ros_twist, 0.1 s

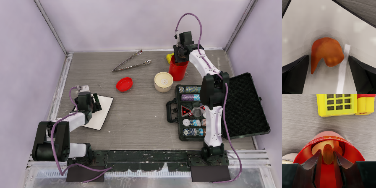R 558 -199 127, 62 11 -77, 18 -98 0, 19. L 297 325 30, 70 20 -68, 28 -96 1, 69. Camera -167 5 971, 50 2 -87, 0 -100 -3

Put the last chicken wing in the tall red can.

right_twist: {linear: {x: -0.003, y: -0.002, z: -0.008}, angular: {x: 0.00, y: 0.00, z: 0.00}}
right_gripper: {position: 0.000}
left_twist: {linear: {x: 0.000, y: 0.000, z: 0.000}, angular: {x: 0.00, y: 0.00, z: 0.00}}
left_gripper: {position: 0.070}
